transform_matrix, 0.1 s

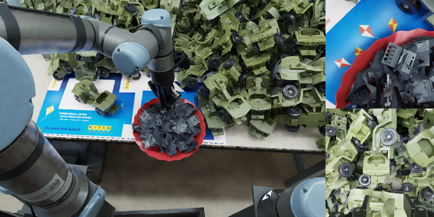R 377 -408 404, 46 -1 -89, 1 -100 1, 52. L 303 32 73, -22 -12 -97, -59 -77 23, 20. Camera -118 -10 731, 53 7 -85, 12 -99 -1
right matrix: 0.888 0.006 0.459 0.377 0.012 -1.000 -0.009 -0.408 0.459 0.014 -0.888 0.404; gripper: 0.052
left matrix: 0.776 -0.590 -0.224 0.303 -0.622 -0.774 -0.115 0.032 -0.106 0.229 -0.968 0.073; gripper: 0.020

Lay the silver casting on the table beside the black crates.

left matrix: 0.775 -0.591 -0.223 0.300 -0.623 -0.773 -0.115 0.031 -0.105 0.228 -0.968 0.064
